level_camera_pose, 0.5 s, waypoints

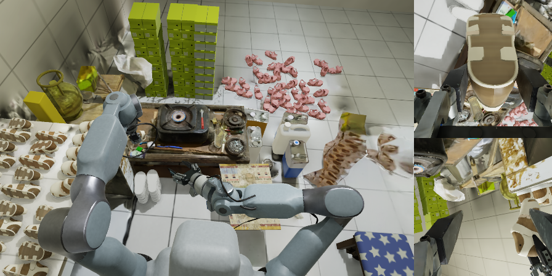R -102 942 512, -65 39 66, -76 -20 -62, 70. L -268 861 597, -8 95 31, -45 -31 84, 46. Camera 1338, 2 82 57, 100 -3 0
R475736378435539566424480438070 L433715399492595531455469584046

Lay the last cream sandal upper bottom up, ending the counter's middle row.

R475736378436539566424481438072 L403703411470589535485459590000
